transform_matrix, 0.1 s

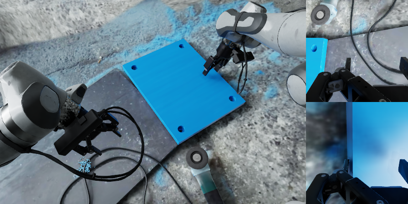R 669 -364 30, -10 41 -91, -20 88 43, 78. L 411 152 217, -33 -43 -84, -32 89 -33, 77. Camera 151 101 876, 47 -16 -87, -33 -94 0
right matrix: -0.974 -0.205 -0.098 0.669 -0.227 0.882 0.414 -0.364 0.002 0.425 -0.905 0.030; gripper: 0.078
left matrix: -0.889 -0.316 -0.332 0.411 -0.157 0.890 -0.428 0.152 0.430 -0.328 -0.841 0.217; gripper: 0.077

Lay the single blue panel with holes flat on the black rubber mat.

right matrix: -0.974 -0.205 -0.100 0.666 -0.228 0.877 0.422 -0.350 0.002 0.434 -0.901 0.034
left matrix: -0.889 -0.316 -0.332 0.411 -0.157 0.890 -0.427 0.152 0.431 -0.328 -0.841 0.217; gripper: 0.078
